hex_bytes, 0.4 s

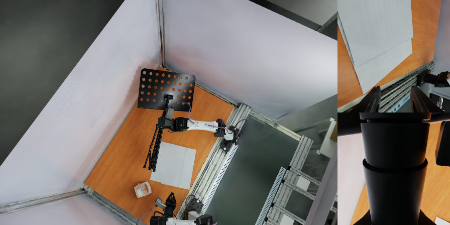R -57 1492 335, -50 77 41, 83 56 -4, 17. L 14 1568 -165, 16 58 80, 26 -81 53, 30. Camera 1734, 0 97 25, 100 0 0

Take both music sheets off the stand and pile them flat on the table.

7C4904A305AD6E6A52FFF7FE8077FF7F27FF7F5AB6
